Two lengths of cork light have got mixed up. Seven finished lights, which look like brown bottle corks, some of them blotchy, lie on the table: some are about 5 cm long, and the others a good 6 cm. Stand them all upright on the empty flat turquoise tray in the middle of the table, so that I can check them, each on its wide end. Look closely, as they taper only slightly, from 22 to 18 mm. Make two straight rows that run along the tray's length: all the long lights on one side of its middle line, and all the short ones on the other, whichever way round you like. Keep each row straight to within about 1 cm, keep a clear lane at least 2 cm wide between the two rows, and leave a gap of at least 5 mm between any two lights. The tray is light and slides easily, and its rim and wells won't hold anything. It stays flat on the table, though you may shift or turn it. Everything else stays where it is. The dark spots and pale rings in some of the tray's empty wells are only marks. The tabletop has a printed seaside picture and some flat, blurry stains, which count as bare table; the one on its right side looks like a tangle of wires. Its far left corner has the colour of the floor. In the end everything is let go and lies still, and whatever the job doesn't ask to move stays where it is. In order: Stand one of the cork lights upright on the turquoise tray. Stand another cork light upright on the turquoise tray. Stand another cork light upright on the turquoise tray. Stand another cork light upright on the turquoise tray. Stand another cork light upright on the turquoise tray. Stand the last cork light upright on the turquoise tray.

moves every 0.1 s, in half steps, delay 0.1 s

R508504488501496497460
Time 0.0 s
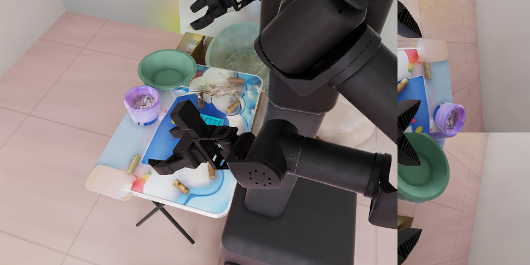C551 R487679511417556500500501600094e608636465 L470680376427555539547499588095e589615319

R516510477504490494460
R537522446506480489460e554462537
R553530422508474483470e568448544
R569540404507468482487
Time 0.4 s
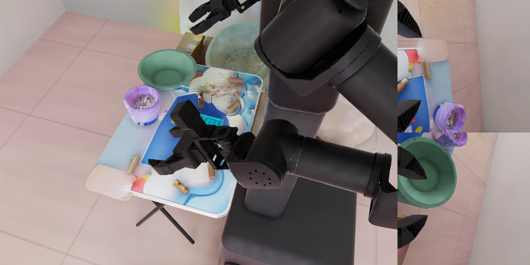C551 R492682504421561494491498600055e614632468 L470680376427555539547499588095e589615319

R570540397506466484495
R574544395506466484500
R572542396504464485500e542448531
R572544396501462487500e533452536
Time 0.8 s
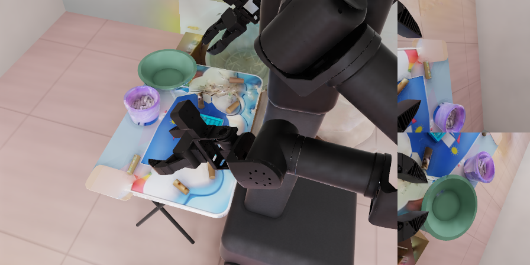C551 R504689487430569483470494595047e625622472 L470680376427555539547499588095e589615319

R573544398501462488500
R574548397500462489500
R574548397500462489500
R565548410498464490500
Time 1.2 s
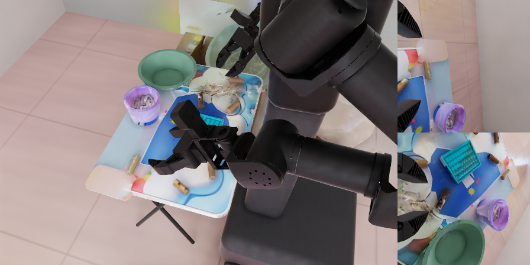C551 R520699465445575465442496582047e630614480 L470680376427555539547499588095e589615319

R556546420495466494500
R533538452497476497500
R517530475499484498500
R503514492500492500500
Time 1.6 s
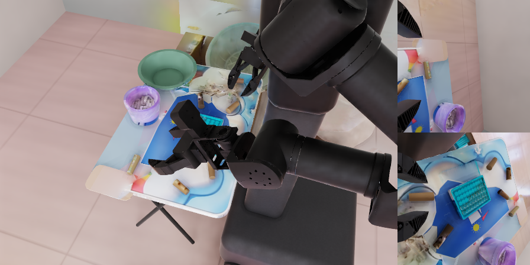C551 R530707451456577453427500568047e629613485 L470680376427555539547499588095e589615319

R500504496
hold
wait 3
R497514499
R495528498
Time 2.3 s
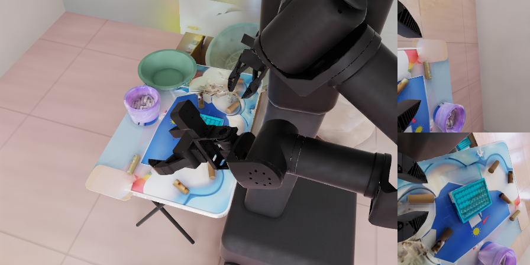C551 R530709451457576452425500566047e627614486 L470680376427555539547499588095e589615319

R492542497
R492550497
R495542498
R498532501
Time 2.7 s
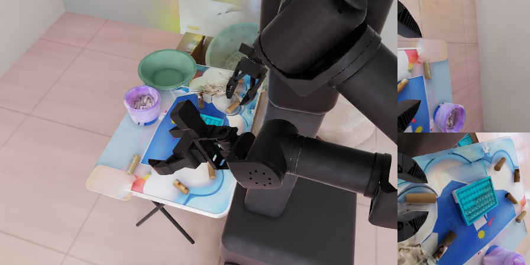C551 R529717450457576452425500566047e624619485 L470680376427555539547499588095e589615319

R498520501500500500460
R498512501500500500460
R497504499500500500462
R500502500500500500481
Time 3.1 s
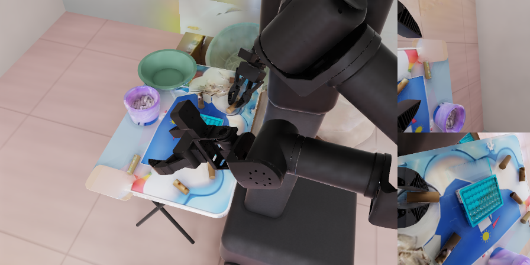C551 R528721450458576451425500566019e622621484 L470680376427555539547499588095e589615319

R500500500500500500483
R500500500500500500483
R500486500501498502483
R500472500503496503490
R485466496513478518490
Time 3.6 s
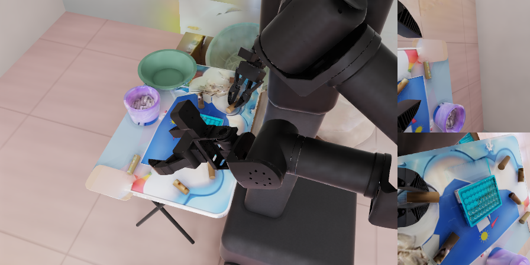C551 R528719450457576451424499565018e622620486 L470680376427555539547499588095e589615319

R472466491521458532490
R462470488529450540490
R458474488532448543490
R460476483532446543490
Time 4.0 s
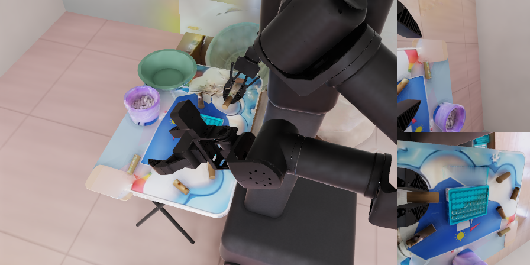C551 R522713448454574452412470538018e619618493 L470680376427555539547499588095e589615319

R458478484533448544490
R460478483535448544490
R463480481537450543490
R462478480537452545490
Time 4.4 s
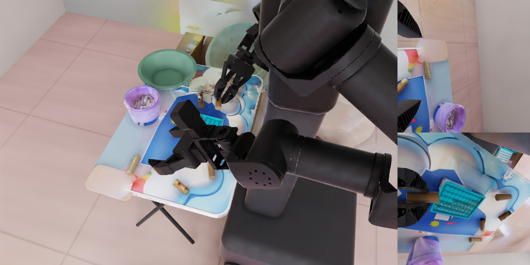C551 R513708445449572452421439492018e612619501 L470680376427555539547499588095e589615319

R466480478539452544490
R468480477541452543490
R472482475543454542490
R475484474545456541490
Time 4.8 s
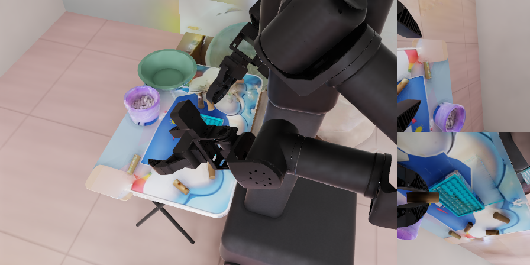C551 R506705442443569455455428447018e606620504 L470680376427555539547499588095e589615319

R479484472545458541490
R483486471547458541490
R486490469550460539490
R491496469554464537490
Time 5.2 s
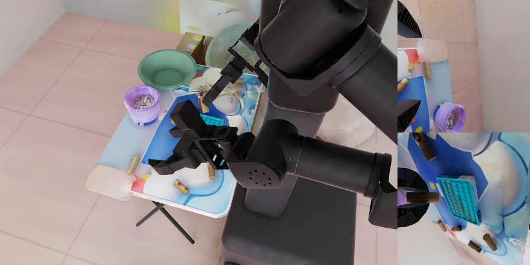C551 R502703437436566461497447415018e603622505 L470680376427555539547499588095e589615319

R495498465555466535490
R501506467550472528490
R502510471544476524490
R502514479529484516490
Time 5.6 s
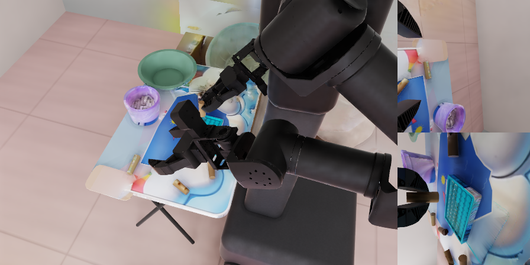C551 R501703432428563472526487404018e600626502 L470680376427555539547499588095e589615319

R501514487517492510490
R498508496509498505490
R503504497
hold
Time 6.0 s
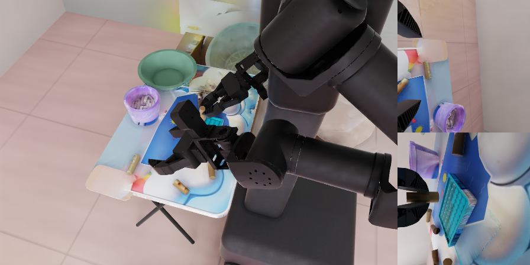C551 R501705429425561475532500405018e599628500 L470680376427555539547499588095e589615319

hold
R493508499
R485514496
R482522493
R482526493502498499490
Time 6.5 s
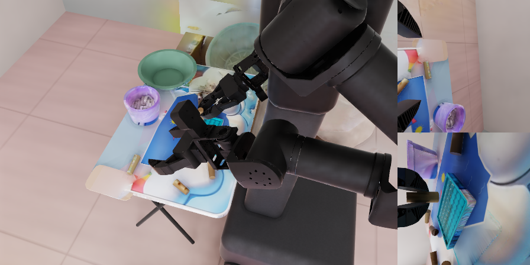C551 R499707429425561475532500405018e598629499 L470680376427555539547499588095e589615319

R489524496
R493520499
R499514498500500500517
R499506498500500500517
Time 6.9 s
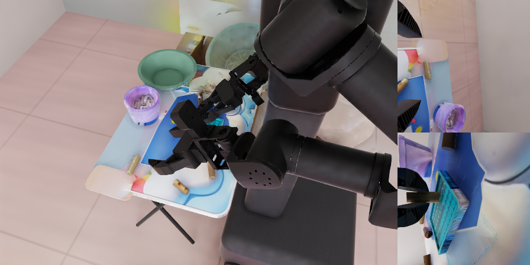C551 R497712428425562475532501405018e596632496 L470680376427555539547499588095e589615319

R499500498500500500515
R497500499500500500507
hold
hold
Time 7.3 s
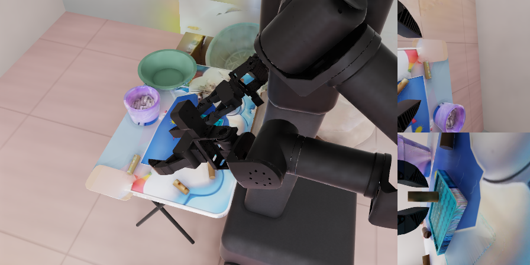C551 R497712428425562475532501405033e595632496 L470680376427555539547499588095e589615319

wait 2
R508484503
R515470504
R512456503514488492500
R509450500530478484500
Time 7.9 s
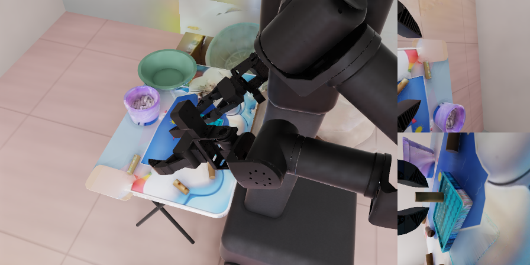C551 R499710429427564475534503406034e595631498 L470680376427555539547499588095e589615319

R490438502537468484500
R488446503537460479500
R479452518539450478505
R479460527539442474505
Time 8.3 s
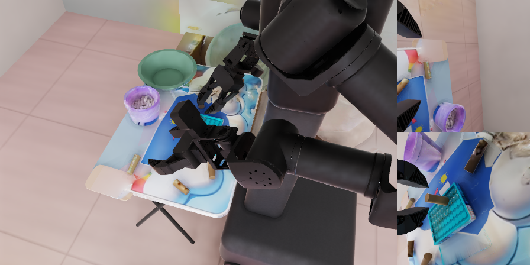C551 R501702430446582479559518421034e581630503 L470680376427555539547499588095e589615319

R479476547534436474500
R478486558528432474500
R486514592522428475500
R489528603514426476500e402336581
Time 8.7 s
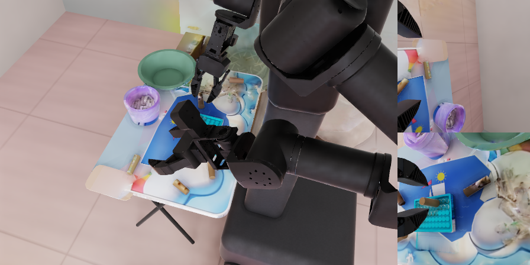C551 R500699438476594477592514463038e551620512 L470680376427555539547499588095e589615319

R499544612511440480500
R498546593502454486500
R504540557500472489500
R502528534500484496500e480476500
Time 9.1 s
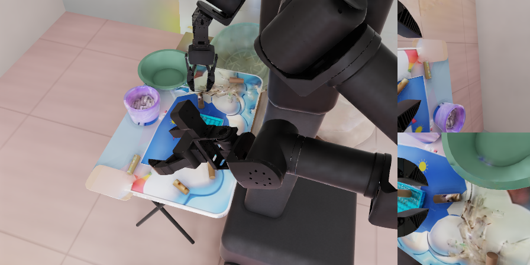C551 R500706455499597475600502503038e540598522 L470680376427555539547499588095e589615319

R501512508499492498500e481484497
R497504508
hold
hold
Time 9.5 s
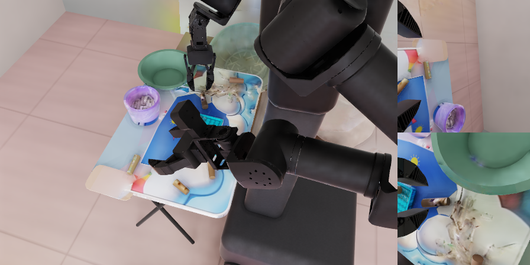C551 R500709458501597475600501508038e538595522 L470680376427555539547499588095e589615319

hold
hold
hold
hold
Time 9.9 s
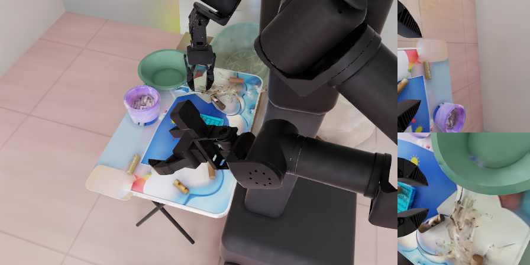C551 R500709458501597475600501508038e538595522 L470680376427555539547499588095e589615319

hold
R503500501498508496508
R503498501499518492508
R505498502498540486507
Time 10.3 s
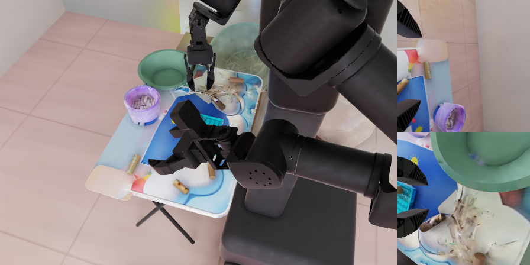C551 R500709457503596474600498504041e538596522 L470680376427555539547499588095e589615319

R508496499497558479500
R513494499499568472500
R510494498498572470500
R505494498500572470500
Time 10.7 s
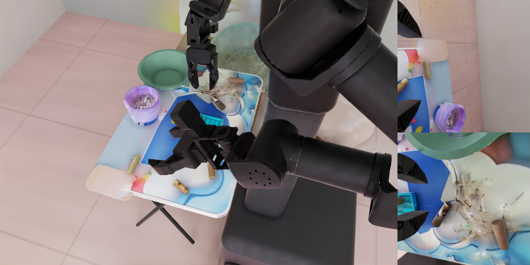C551 R503708457508595470590480462046e540600521 L470680376427555539547499588095e589615319

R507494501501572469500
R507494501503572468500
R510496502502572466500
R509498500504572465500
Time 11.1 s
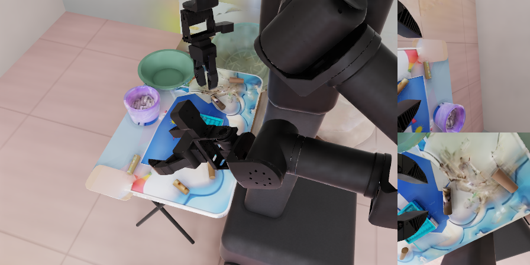C551 R505706457514593466551463422046e543607519 L470680376427555539547499588095e589615319

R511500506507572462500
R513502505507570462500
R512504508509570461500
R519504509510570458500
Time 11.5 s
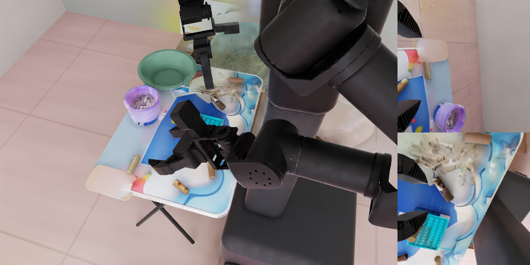C551 R507705456520589460494460408046e547612517 L470680376427555539547499588095e589615319

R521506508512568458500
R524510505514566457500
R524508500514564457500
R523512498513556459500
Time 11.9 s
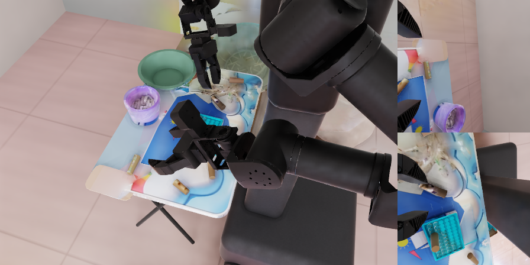C551 R509705458525586455439478424046e554613519 L470680376427555539547499588095e589615319

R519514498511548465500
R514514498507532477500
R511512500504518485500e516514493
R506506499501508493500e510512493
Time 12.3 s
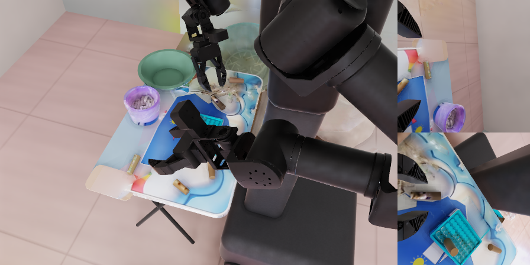C551 R512708458529583453416498445046e559614520 L470680376427555539547499588095e589615319

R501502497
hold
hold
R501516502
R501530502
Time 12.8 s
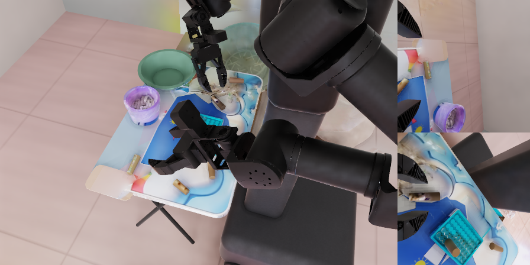C551 R512709458530583452415500447046e559615519 L470680376427555539547499588095e589615319

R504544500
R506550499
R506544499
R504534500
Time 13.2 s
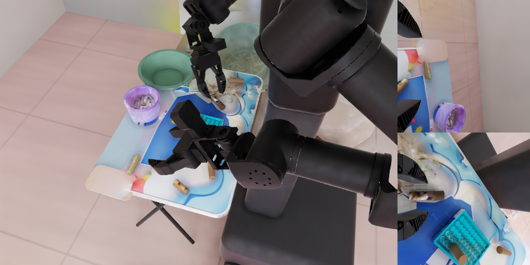C551 R512717457529583452415500447046e557619516 L470680376427555539547499588095e589615319

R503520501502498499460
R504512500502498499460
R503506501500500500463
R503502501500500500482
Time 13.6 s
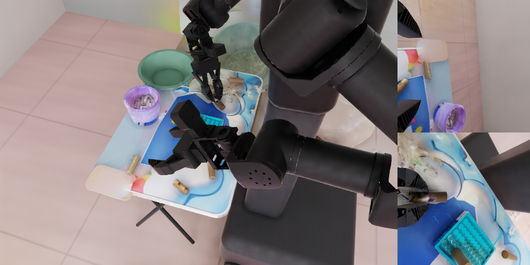C551 R513721457530583453415500447018e556620514 L470680376427555539547499588095e589615319

R503502501500500500484
R502500499500500500484
R503502501500500500484
hold
R503486501501498502490
R502470499500496504490
R502460484498484529490
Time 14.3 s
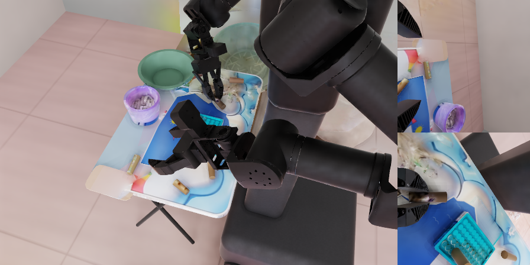C551 R513719458529583453416499446017e557619515 L470680376427555539547499588095e589615319

R500460471498474554490
R509460457498468564490
R511462451500464568490
R514464448506462567490
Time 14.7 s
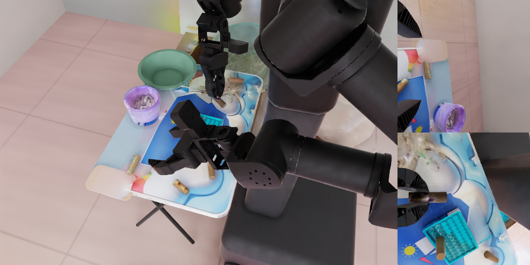C551 R512712453503590457434469431017e567613522 L470680376427555539547499588095e589615319

R514468448510464568490
R517468444512464567490
R520472447515464563490
R520476447521466561490
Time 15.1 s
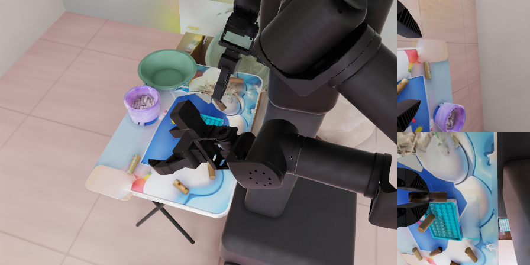C551 R512706445466586463477454414017e578609524 L470680376427555539547499588095e589615319

R519480450524470559490e548522479
R519482450529472559490e543534470
R515486454531476561490
R513498459529480551490
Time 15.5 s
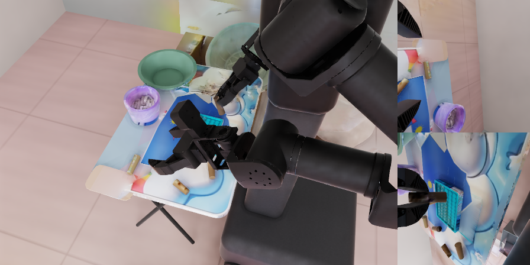C551 R513701435436570469517473405017e586613520 L470680376427555539547499588095e589615319

R512508468530484543490
R503512481522490530490
R504516489512494517490
R497508499506498508490
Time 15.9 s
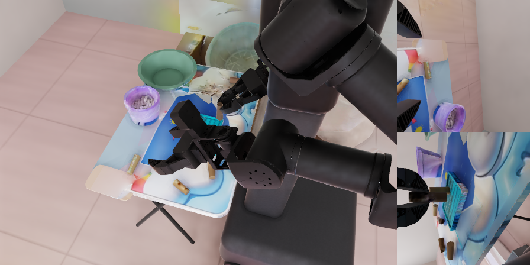C551 R515701430421554473531498405017e589620514 L470680376427555539547499588095e589615319

R502506499
hold
hold
R494508496
R489514496
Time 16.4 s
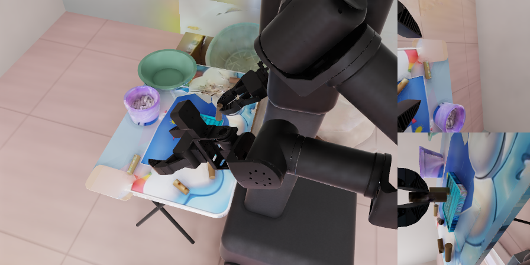C551 R514702430420553473532500405017e588621513 L470680376427555539547499588095e589615319

R485520496
R481524497
R486522498
R489520500
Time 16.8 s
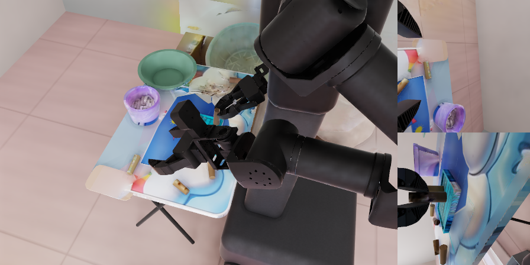C551 R512707428420554473532500405017e587624510 L470680376427555539547499588095e589615319

R494512501500500500518
R496504502500500500518
R496500502500500500515
R496498502500500500507
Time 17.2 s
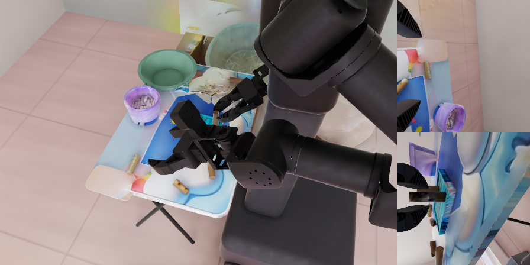C551 R512709428420554473532500405030e587625509 L470680376427555539547499588095e589615319

R496498502
R496498500
hold
hold
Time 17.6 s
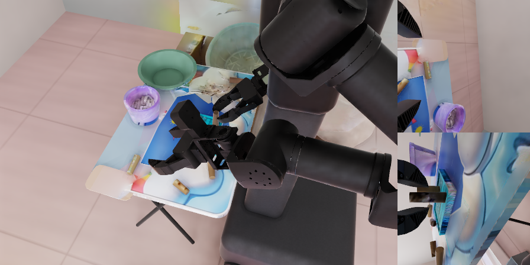C551 R512709428420554473532500405034e587625509 L470680376427555539547499588095e589615319

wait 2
R505486502
R512474503
R529466535500506496500
R543466562500512489500
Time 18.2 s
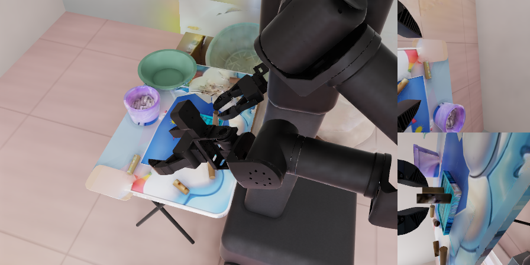C551 R513705430420554474531500405034e588622512 L470680376427555539547499588095e589615319

R548478588501518487512
R547488600501520487512
R549500610502522486510
R546502609502522486500
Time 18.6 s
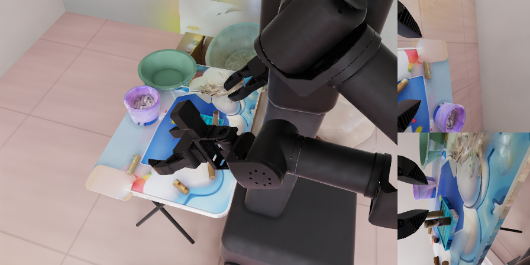C551 R522702449423561484518498402043e593610520 L470680376427555539547499588095e589615319

R546508609503524488500
R544510609503524488500
R541518598504522489500
R534520586503522492500
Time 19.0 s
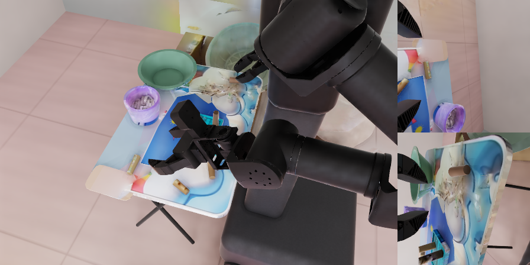C551 R530703471427568499501499400046e595599525 L470680376427555539547499588095e589615319

R524524553502516495500
R513524529503508497500
R505514511
R504504505
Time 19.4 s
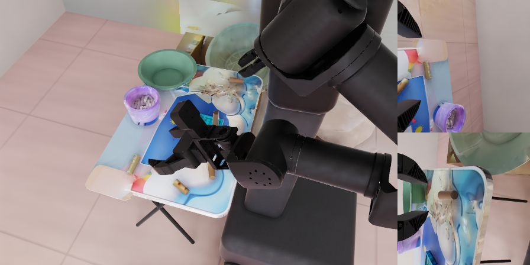C551 R534707481429571506491500400046e596598526 L470680376427555539547499588095e589615319

hold
hold
R498516501
R495530502
R493540503
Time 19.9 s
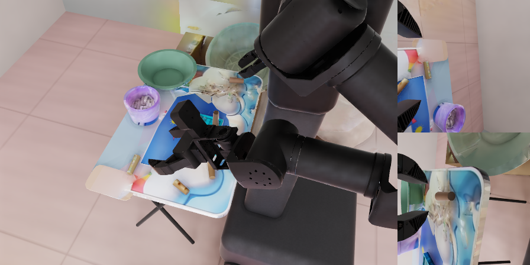C551 R534709482430571506491500400046e596600525 L470680376427555539547499588095e589615319

R492544506500502500500
R494538505
R495530504
R499518503500500500460
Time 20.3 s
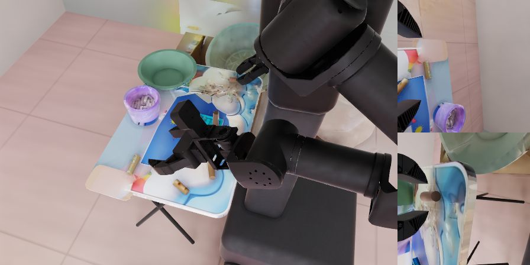C551 R532717482430571507490500400046e596605522 L470680376427555539547499588095e589615319

R499510503500500500460
R498504501501502502463
R498502501501502502482
R500502500500500500483
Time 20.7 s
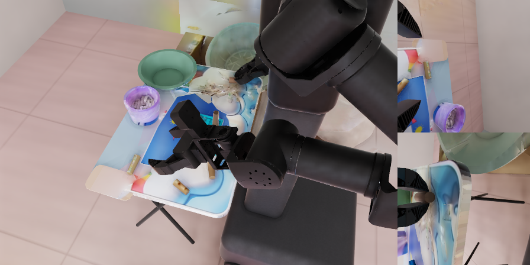C551 R532719482430571507490500401018e595607521 L470680376427555539547499588095e589615319

R503500501502500499483
R503500501502500499483
R500486500499500498490
R499470498497500497490
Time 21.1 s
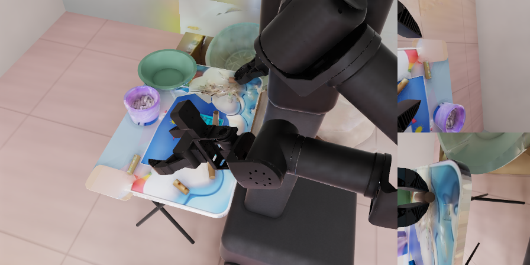C551 R532719482430571508490500401018e595606522 L470680376427555539547499588095e589615319

R479464478475508483490
R461464456456518469490
R435456443449522468490
R433462438449522464490
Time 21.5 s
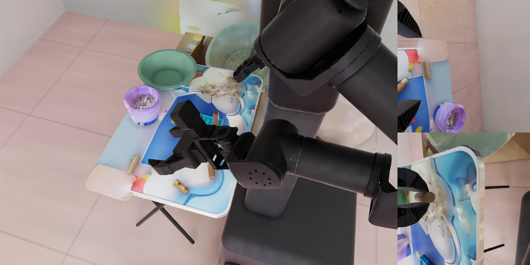C551 R529714477444583496478481404018e593599526 L470680376427555539547499588095e589615319

R430466441452522460490
R426466443453524459490
R425470444457526458490
R428476447461526452490
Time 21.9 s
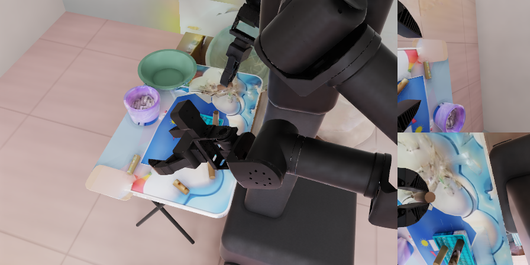C551 R518709464471592472451461422018e584600528 L470680376427555539547499588095e589615319

R428480447464526448490
R429482448466528447490
R435488448468528442490e422574447
R440492450471524439490e419572435
